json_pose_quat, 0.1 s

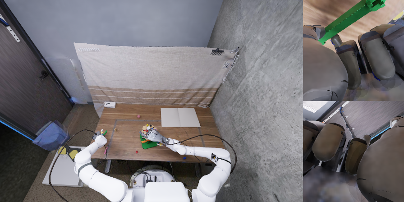R 455 127 353, 46 75 -47, -17 -45 -88, 42, tips -16 -141 237, -13 -188 237, 4 -138 136, 28 -137 128, 36 -151 114. L 576 575 64, 12 -16 -98, 33 94 -11, 11, tips -50 157 217, -49 176 219, -24 140 124, -1 144 121, 16 150 113. Camera -42 73 1317, 67 -2 -74, -2 -100 1
{"right": {"position": [0.455, 0.127, 0.353], "rotation": [0.489, -0.835, 0.193, -0.161], "gripper": 0.042, "thumb": [-0.016, -0.141, 0.237], "index": [-0.013, -0.188, 0.237], "middle": [0.004, -0.138, 0.136], "ring": [0.028, -0.137, 0.128], "little": [0.036, -0.151, 0.114]}, "left": {"position": [0.576, 0.575, 0.064], "rotation": [0.075, 0.161, 0.982, -0.068], "gripper": 0.011, "thumb": [-0.050, 0.157, 0.217], "index": [-0.049, 0.176, 0.219], "middle": [-0.024, 0.140, 0.124], "ring": [-0.001, 0.144, 0.121], "little": [0.016, 0.150, 0.113]}}

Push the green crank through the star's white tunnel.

{"right": {"gripper": 0.044, "index": [-0.013, -0.187, 0.237]}, "left": {"position": [0.574, 0.542, 0.090], "rotation": [0.065, 0.153, 0.975, -0.147], "gripper": 0.000, "index": [-0.049, 0.175, 0.218]}}
